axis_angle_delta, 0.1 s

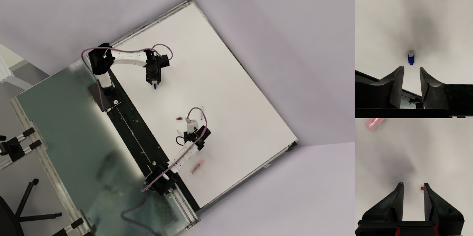R 237 -249 57, 4 18 -98, -90 43 5, 36. L 262 192 45, 0 0 -100, 83 -55 0, 36. Camera 129 -266 1318, 10 15 -98, 84 -55 0

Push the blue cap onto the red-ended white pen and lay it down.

right position: -0.6 3.6 0.7; rotation: 0.37 -0.13 0.92 14.6; gripper: 3.6
left position: 0.0 0.0 0.0; rotation: -0.19 -0.69 0.70 0.1; gripper: 3.6
